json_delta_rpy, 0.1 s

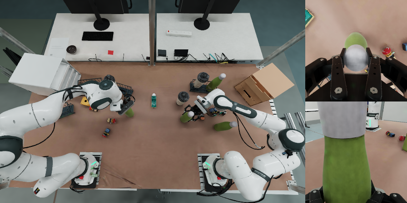R 370 -295 124, -54 74 -39, 81 59 0, 70. L 423 195 240, -10 -10 -99, -72 69 0, 42. Camera 181 -8 1168, 30 -1 -95, 0 -100 1

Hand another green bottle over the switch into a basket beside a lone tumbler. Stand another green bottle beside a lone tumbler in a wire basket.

{"right": {"position": {"x": 0.8, "y": 1.1, "z": 21.2}, "grip": 0.35}, "left": {"position": {"x": 1.2, "y": 3.9, "z": 25.1}, "rotation": {"roll": 0.0, "pitch": -0.1, "yaw": 1.1}, "grip": 0.02}}
